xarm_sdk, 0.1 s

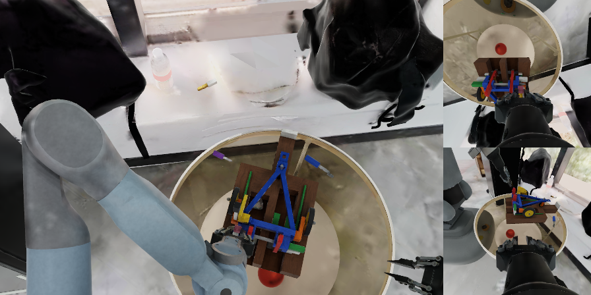R 414 -273 213, 5 71 -70, 100 1 9, 25. L 367 76 196, 51 6 -86, -11 99 1, 17. Camera 129 17 1232, 37 15 -92, 39 -92 0
right.set_servo_cartesian([414.3, -272.8, 213.3, 173.1, -45.0, 95.7])
right.set_gripper_position(209)
left.set_servo_cartesian([366.8, 75.9, 195.8, 179.6, 31.0, -173.7])
left.set_gripper_position(137)

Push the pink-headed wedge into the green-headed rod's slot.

right.set_gripper_position(215)
left.set_servo_cartesian([366.7, 75.9, 195.7, 179.6, 31.1, -173.6])
left.set_gripper_position(251)
